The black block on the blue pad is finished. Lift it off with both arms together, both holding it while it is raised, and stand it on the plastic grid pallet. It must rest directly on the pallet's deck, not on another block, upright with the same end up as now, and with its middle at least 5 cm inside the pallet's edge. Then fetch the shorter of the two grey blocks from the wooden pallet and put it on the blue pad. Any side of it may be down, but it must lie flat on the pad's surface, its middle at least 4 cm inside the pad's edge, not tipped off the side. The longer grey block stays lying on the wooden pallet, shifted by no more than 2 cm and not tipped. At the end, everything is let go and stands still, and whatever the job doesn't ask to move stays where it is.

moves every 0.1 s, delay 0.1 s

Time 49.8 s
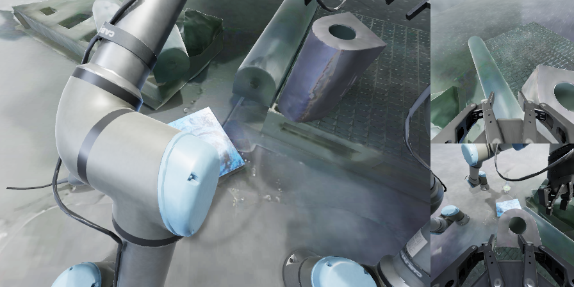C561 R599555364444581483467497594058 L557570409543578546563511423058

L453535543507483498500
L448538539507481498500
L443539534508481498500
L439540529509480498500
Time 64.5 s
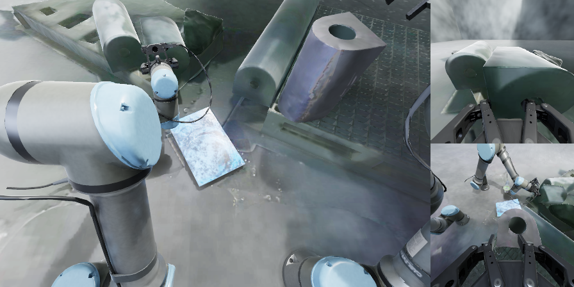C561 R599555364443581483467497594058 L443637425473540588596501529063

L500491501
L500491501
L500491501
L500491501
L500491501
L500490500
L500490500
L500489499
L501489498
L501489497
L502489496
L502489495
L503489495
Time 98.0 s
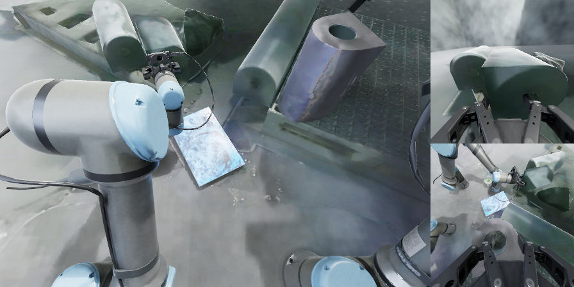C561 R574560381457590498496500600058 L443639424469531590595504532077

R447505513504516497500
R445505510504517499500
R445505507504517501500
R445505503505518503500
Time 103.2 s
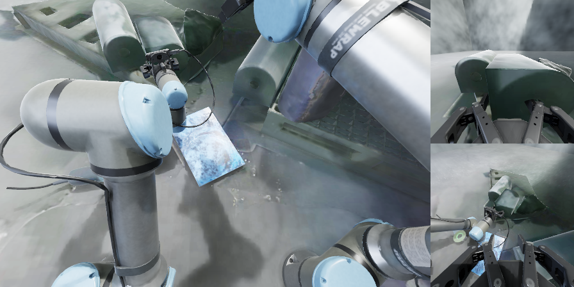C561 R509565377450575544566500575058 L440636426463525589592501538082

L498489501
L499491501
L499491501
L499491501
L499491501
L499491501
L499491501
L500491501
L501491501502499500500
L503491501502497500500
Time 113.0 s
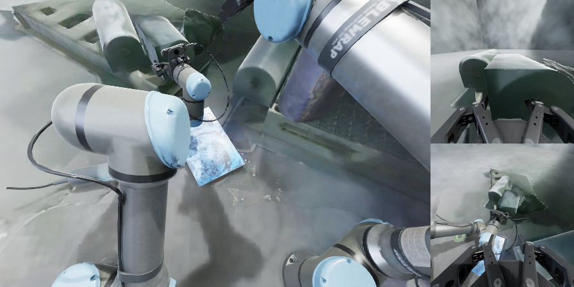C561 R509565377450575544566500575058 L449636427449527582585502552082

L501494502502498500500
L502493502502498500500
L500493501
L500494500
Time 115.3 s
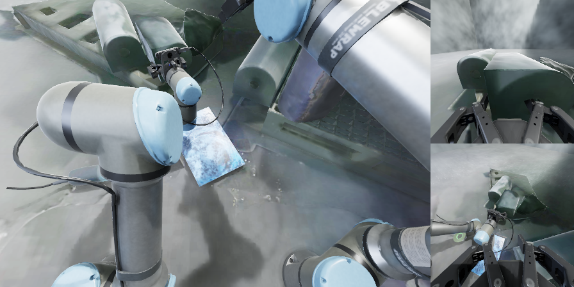C561 R509565377450575544566500575058 L446636426456527586589502545082

L494489497503502499500
L496489498503502500500
L496489498503502500500
L497489499
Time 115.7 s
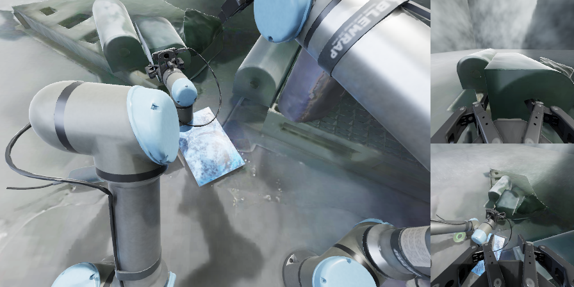C561 R509565377450575544566500575058 L444637425458527587590502543082

L496488499502502500500
L496488499
L496489498502502500500
L497489499503501500500
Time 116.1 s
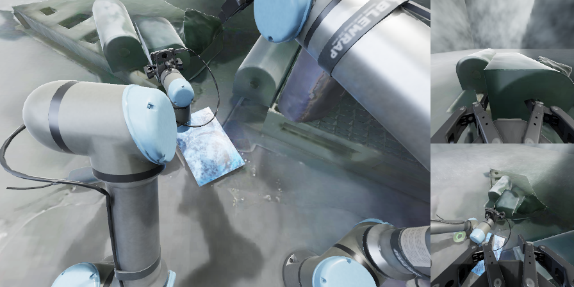C561 R509565377450575544566500575058 L443636425460528588591502541082

L497489499503501500500
L497488499503501500500
L497490499503502499500
L497490499
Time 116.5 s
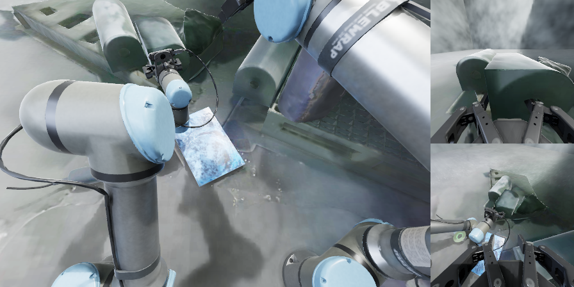C561 R509565377450575544566500575058 L443636424462527588592502539082

L497489499
L497489499
L497489499502501500500
L497489499
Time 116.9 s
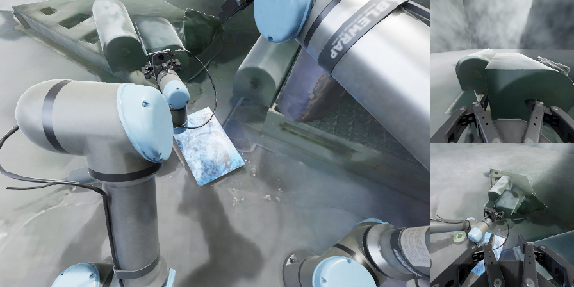C561 R509565377450575544566500575058 L442636424463527589592501538082

L497489499
L498489499
L498489500
L498489500
L498489500
L498489500
L499489500
L499489500
L499489500
L500489500
L501489500
L503488501503498500500
L506488502503496500500
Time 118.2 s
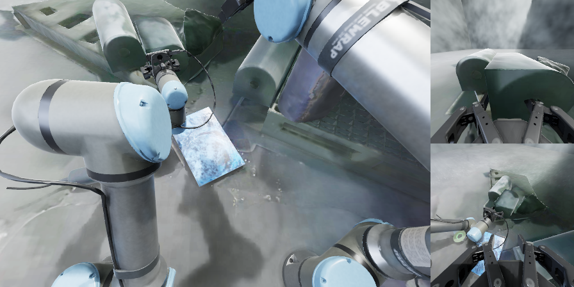C561 R509565377450575544566500575058 L442636424463528589593502538082

L509489503503495500500
L510492502502495500500
L509492503502495500500
L509491503502495500500
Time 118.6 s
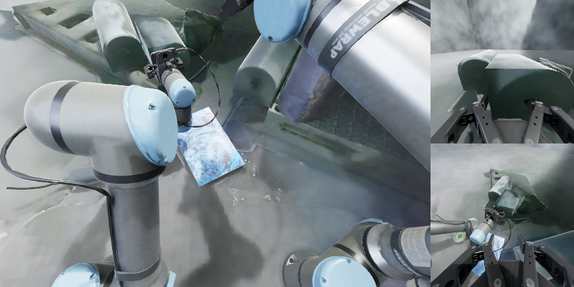C561 R509565377450575544566500575058 L445635424457527586590502544082

L509491503502495500500
L509492503501495499500
L509492503502495499500
L509492504502495500500
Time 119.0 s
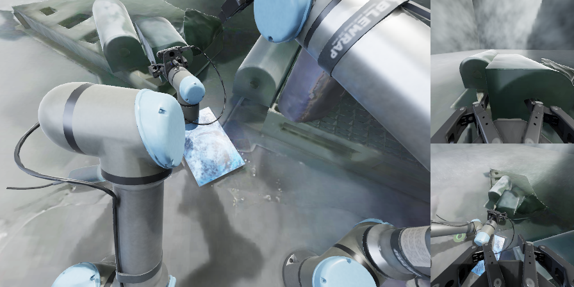C561 R509565377450575544566500575058 L448635425452527584587502549082

L509493503502495500500
L508493504502495500500
L505494503502497499500
L504493502502498500500
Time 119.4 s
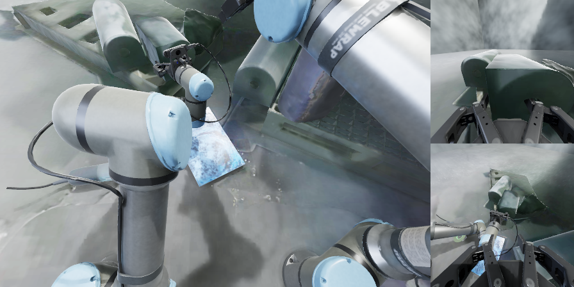C561 R509565377450575544566500575058 L451635426447526581584502554082

L501494500
L499493500501500500500
L496493499502502499500
L494493498502504499500
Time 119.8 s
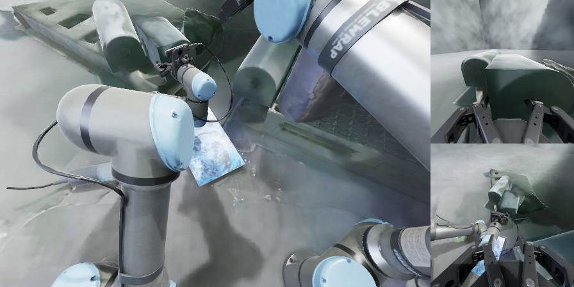C561 R509565377450575544566500575058 L451635426448527581584502554082

L491490496502504500500
L490490495502504500500
L493490496502503500500
L493490497502503499500
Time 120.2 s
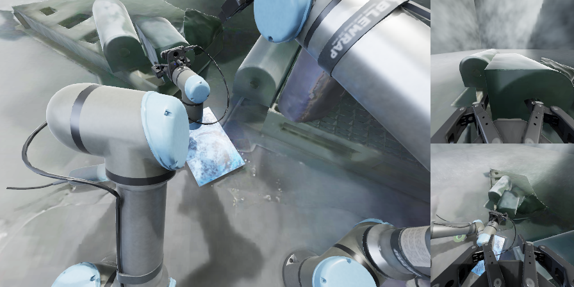C561 R509565377450575544566500575058 L448636425452527584587502549082

L494489498502503500500
L493489497503503500500
L494489497503503500500
L495489497502503499500
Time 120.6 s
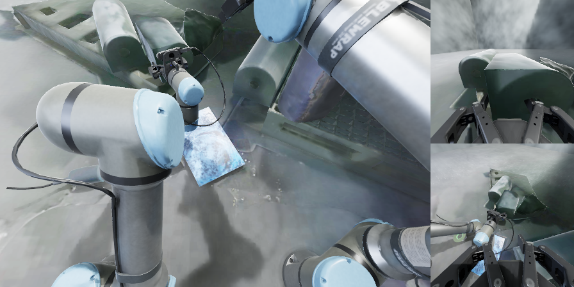C561 R509565377450575544566500575058 L447636424456527585589502546082

L495489497502502499500
L496489498503502500500
L500500500500500500500
L500500500
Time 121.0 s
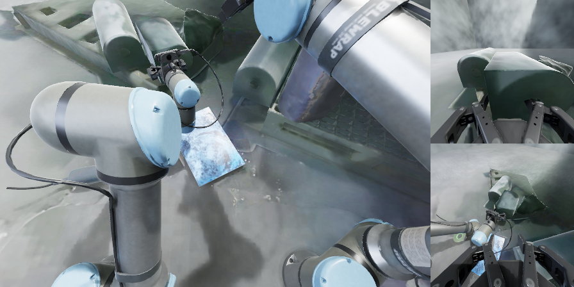C561 R509565377450575544566500575058 L447638423457529586590503544082

L503495504
L504501501
L503501500
L505501501
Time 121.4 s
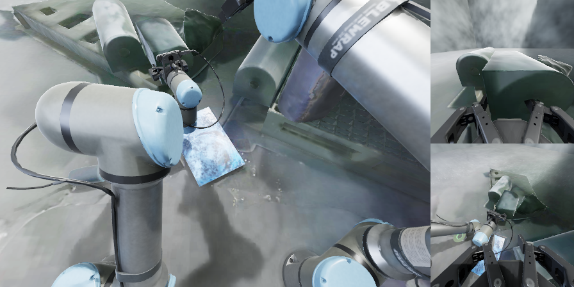C561 R509565377450575544566500575058 L448638424457528586590502544082

L505501502
L504500502
hold
hold
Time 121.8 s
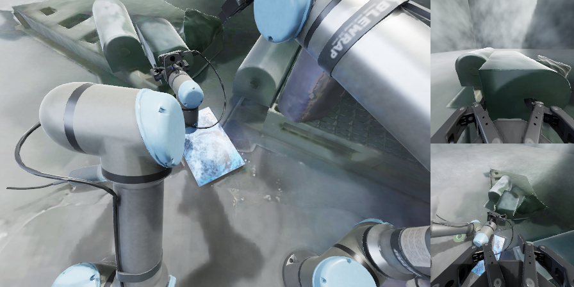C561 R509565377450575544566500575058 L449638424457528586590502544082

L499499500504500502500
L499498500508499504500
L498497499512498506500
L499497499512497506500
L499496499509498504500
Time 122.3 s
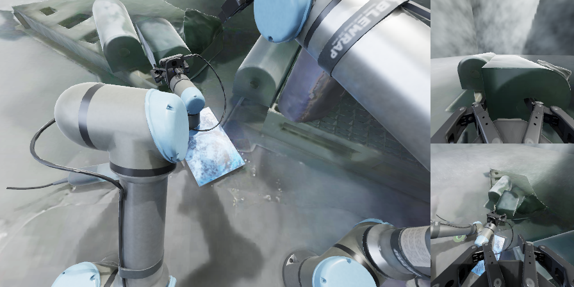C561 R509565377450575544566500575058 L448637424454514588589501546082

L500495500504499502500
L500494500
L500494501501500500500
L499491501
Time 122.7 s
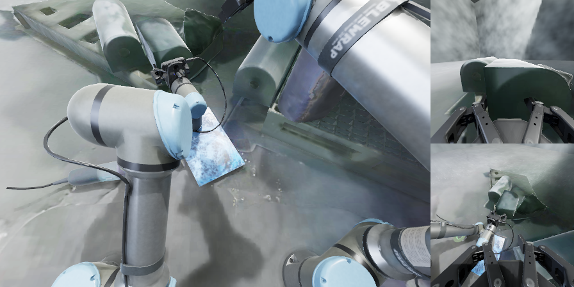C561 R509565377450575544566500575058 L448637424453511588588501547082

L499488502
L498486503
L497483504
L497483504
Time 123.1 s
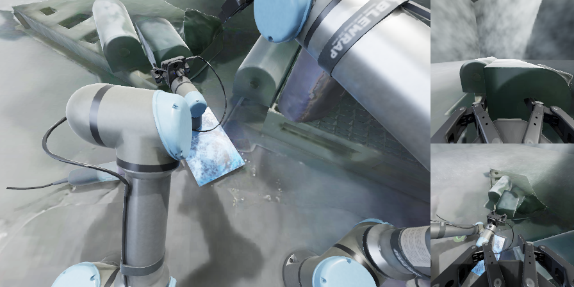C561 R509565377450575544566500575058 L448635425454511588588501547082

L497484503
L499487502
L500489501
L502490501503498499500
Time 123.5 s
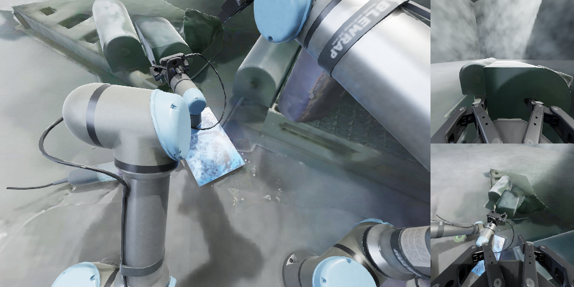C561 R509565377450575544566500575058 L448634425454511588588501547082

L504491502502497499500
L504491502502497499500
L500500500500500500500
L500500500500500500500
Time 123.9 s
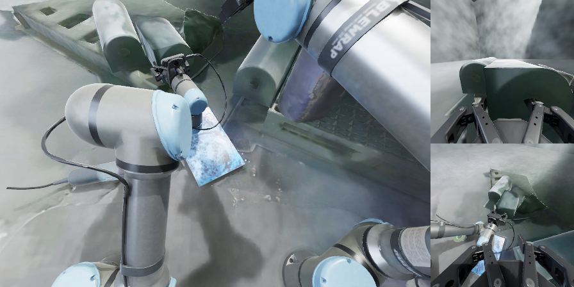C561 R509565377450575544566500575058 L448636425453513587588502547082

L496496500
L495497498
L491492499
L494498496
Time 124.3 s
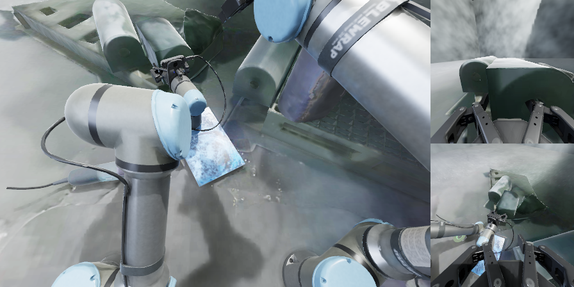C561 R509565377450575544566500575058 L448637425453513587588503547083

L495499496
L492497495
L490497495
L494497498
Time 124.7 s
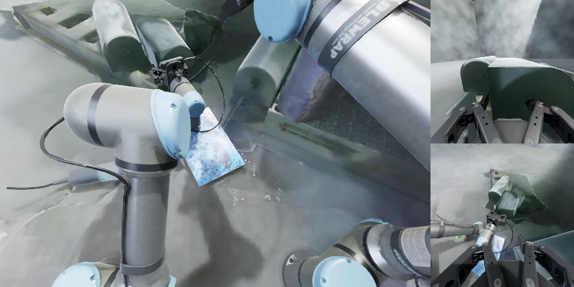C561 R509565377450575544566500575058 L446637424454513588588502547083

L496496499
L496496499
L497495500501499499500
L497494500502499497500
L497493500502499497500
L497491499502499498500
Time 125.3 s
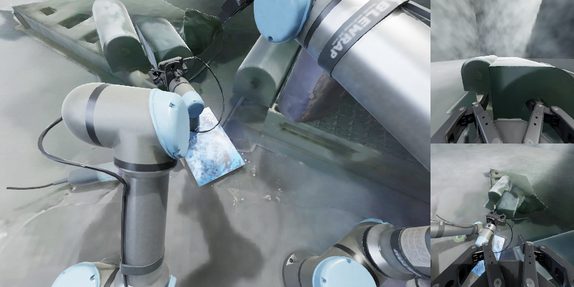C561 R509565377450575544566500575058 L446638424453514587588500547083

L497489500
L497488500503499500500
L497487500503499500500
L497486501503499500500
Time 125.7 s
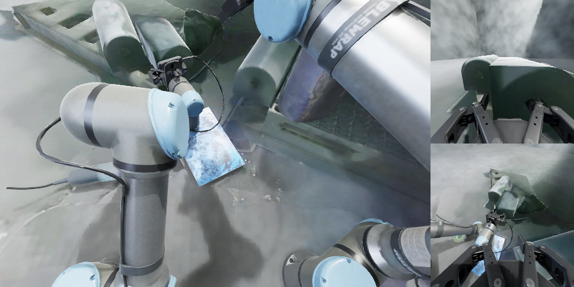C561 R509565377450575544566500575058 L445637424453513587588500548082

L498488501
L498486502
L498486502
L498485502
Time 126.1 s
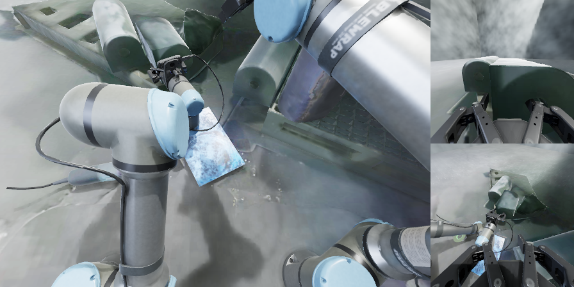C561 R509565377450575544566500575058 L445636424452513587588500548082

L498486502
L497486502
L498487502
L498488501
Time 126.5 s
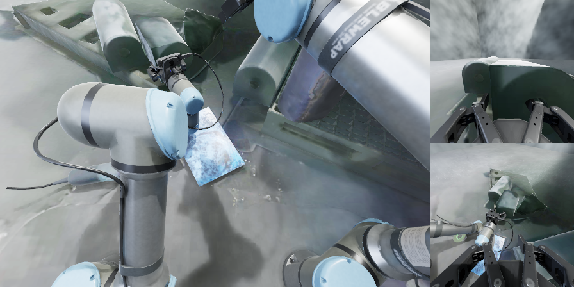C561 R509565377450575544566500575058 L445634425453513587588500548082

L498489501
L498490501
L498490500
L499490500
L499490500
L499491500
L499491500
L499491500
L499492499
L500494499
L500496498
L501498497
L501500497
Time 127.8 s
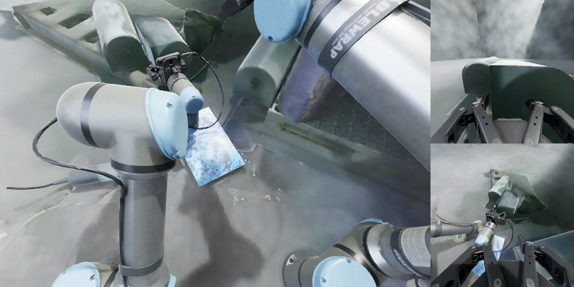C561 R509565377450575544566500575058 L445634425452513587588500548082

L501500497
L501499498
L501499498
L501500499
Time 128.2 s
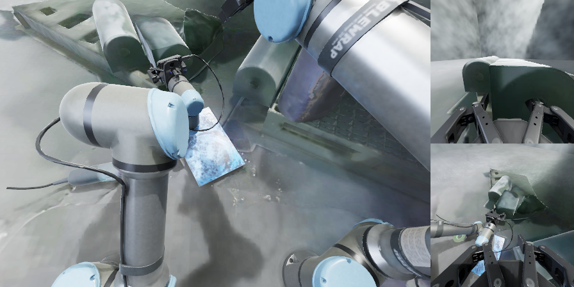C561 R509565377450575544566500575058 L445636424452513587588500548082

L500501499
L501500500
L501497501
L500500500500500500500
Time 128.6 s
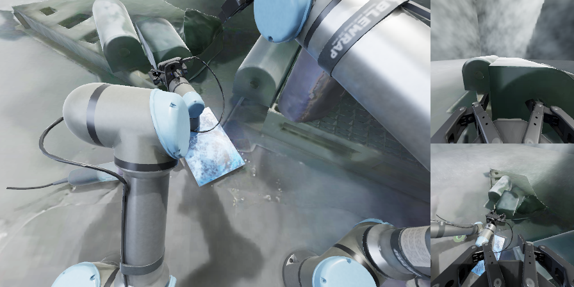C561 R509565377450575544566500575058 L446637423452513587588499548082

hold
L499502499
hold
hold
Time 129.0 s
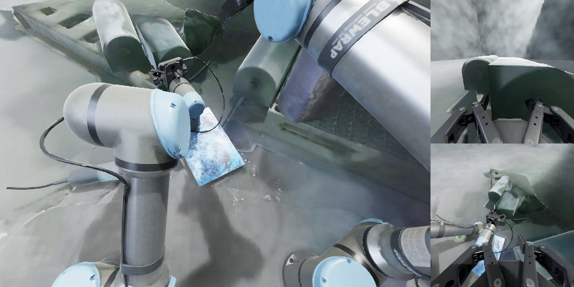C561 R509565377450575544566500575058 L446638424453513587588499548082

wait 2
L500500500
L502500501499501500500
L503500502498502500500
L503500502
L501498501
hold
L500496500
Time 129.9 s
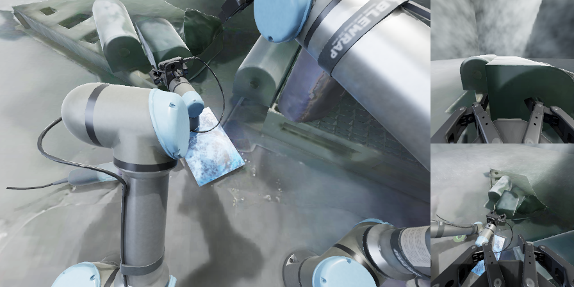C561 R509565377450575544566500575058 L447638424454514588589500546082

L500495500
L500495500
L499496499501500500500
L499497499
L500497499
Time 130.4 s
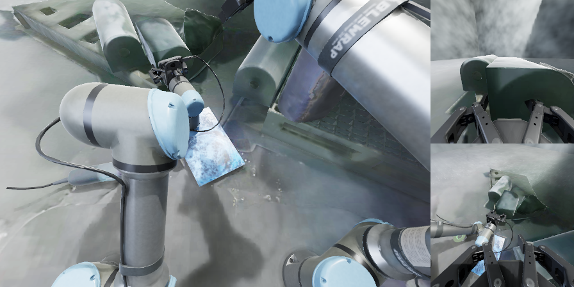C561 R509565377450575544566500575058 L446637424454514588589500546082

L500497500
L500497500
L500497500
L500497500
L500497500
L500497500
L500496500
L500495501
L500494502
L499492503
L499491503
L498491503
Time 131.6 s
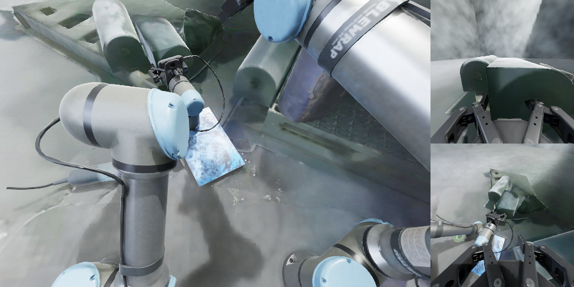C561 R509565377450575544566500575058 L446636424454514588589500546082

L498491502
L498491502
L498493502
L499493501
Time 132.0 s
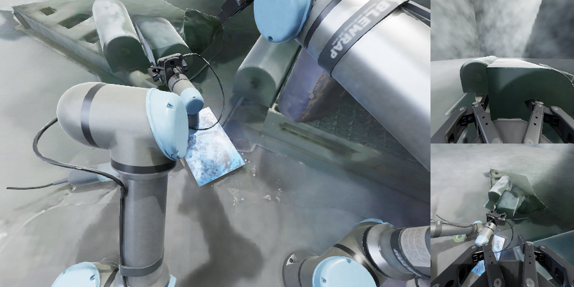C561 R509565377450575544566500575058 L446635425454514588589500546082

L500494501
L501495501501499500500
L503495502501498500500
L504496502501497500500
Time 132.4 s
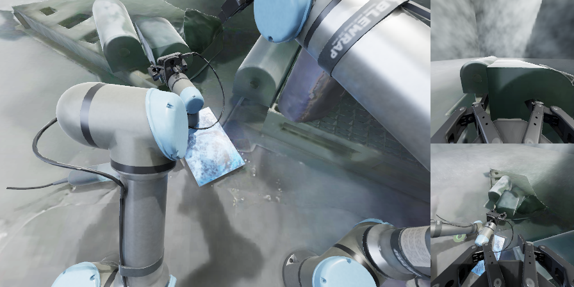C561 R509565377450575544566500575058 L446634425453514587588500548082

L505498502
L504499501501498500500
L504498502501498500500
L505499502
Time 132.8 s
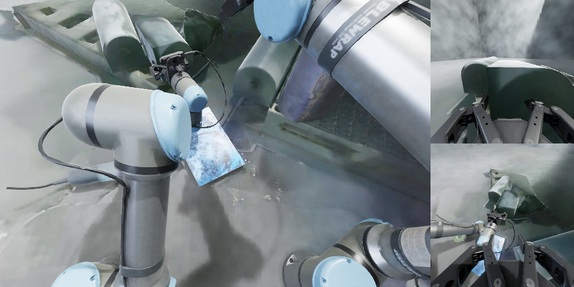C561 R509565377450575544566500575058 L447634426450513586587500550082

L504498502500498499500
L504499501
L503498502
L503498501501499500500
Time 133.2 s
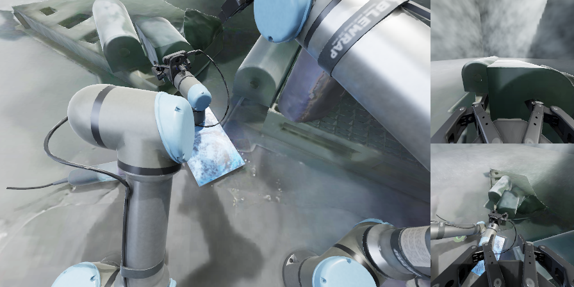C561 R509565377450575544566500575058 L449634426449514585586500552082

L503498502501498500500
L504499501
L503498502
L503499501500499500500
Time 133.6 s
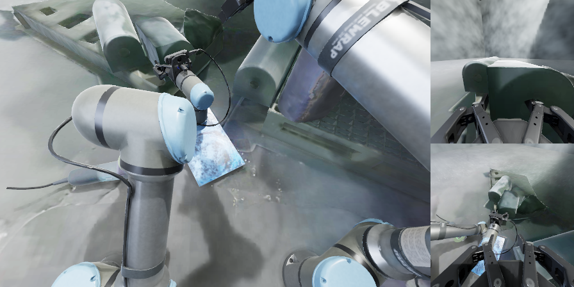C561 R509565377450575544566500575058 L449634426447514584585500553082

L503498502500498500500
L503498502
L502498501
L502499501501499500500
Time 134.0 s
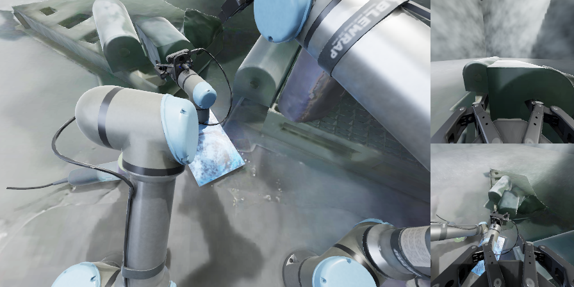C561 R509565377450575544566500575058 L450634427446514583584500555082

L503499501
L503499501
hold
hold
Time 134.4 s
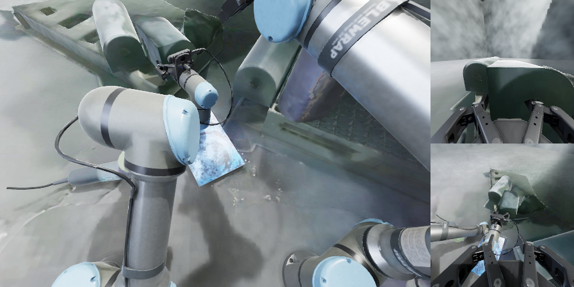C561 R509565377450575544566500575058 L451634427445513582583500556082

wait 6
L500498500
L499498500
L497498499500502499500
L495498498500504499500
L493497496501505500500
L492496496501504500500
L493496496501504500500
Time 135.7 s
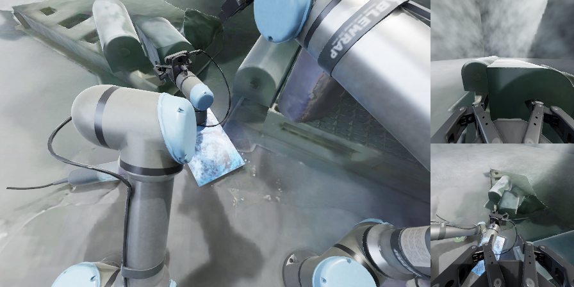C561 R509565377450575544566500575058 L449635426449514585586501551082

L493495496501504500500
L495494497
L496494497501502500500
L496494498501502499500
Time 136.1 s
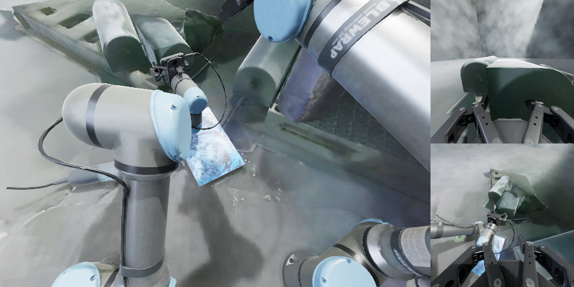C561 R509565377450575544566500575058 L447635425452514587588501548082

L496495497
L496494498502503500500
L496494497501503500500
L496494497501503500500
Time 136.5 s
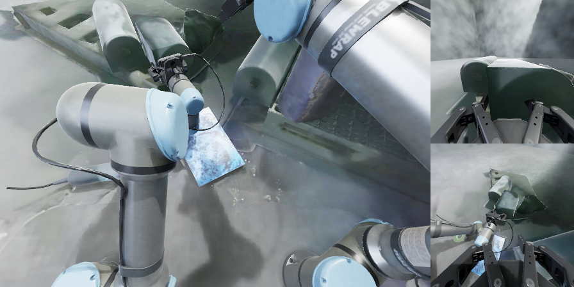C561 R509565377450575544566500575058 L446635424455514588589501545082

L497494498
L498494499502502500500
L497494499
L497494498502502500500
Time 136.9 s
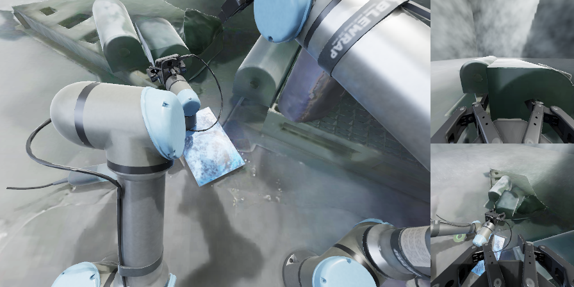C561 R509565377450575544566500575058 L445635424457514589590501543082

L497494498
L497494498501502499500
L497494498
L498494498501502500500
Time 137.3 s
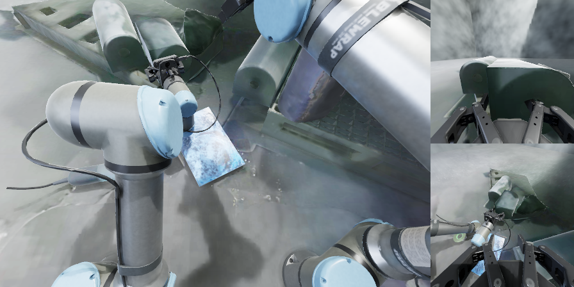C561 R509565377450575544566500575058 L444635423459515590591500541082

L498494498
L498494498501502500500
L498494499
L498494499502502499500
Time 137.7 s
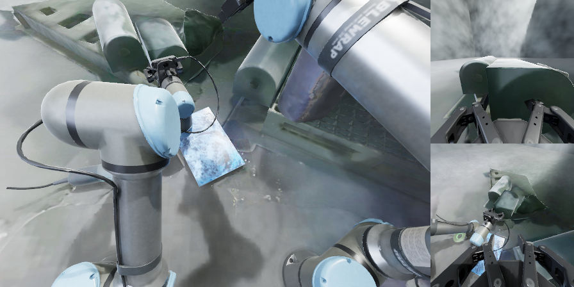C561 R509565377450575544566500575058 L443635423461515591592501540082

L498494499502502500500
L498494498
L499494499
L499493499
